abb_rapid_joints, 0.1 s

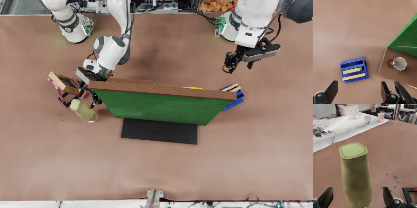R joints -64 -81 101 -133 42 149 59, 548 -340 173, 61 -55 -57, -67 -74 0, 85. L joints -94 -43 56 -132 52 106 -71, 466 371 343, 28 11 -95, 22 -97 -5, 75. Camera 870 30 1042, -34 -1 -94, 0 100 -2
T_ROB_R: MoveAbsJ [-63.7,-81.4,100.7,-132.7,42.4,149.1,59.4], vmax, fine, tool0;
T_ROB_R: g_MoveTo 85.3;
T_ROB_L: MoveAbsJ [-93.8,-42.9,55.6,-132.1,51.7,106.2,-71.3], vmax, fine, tool0;
T_ROB_L: g_MoveTo 75.0;

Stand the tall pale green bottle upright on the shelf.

T_ROB_R: MoveAbsJ [-64.6,-80.5,101.0,-132.1,42.6,149.8,58.4], vmax, fine, tool0;
T_ROB_R: g_MoveTo 85.4;
T_ROB_L: g_MoveTo 75.3;
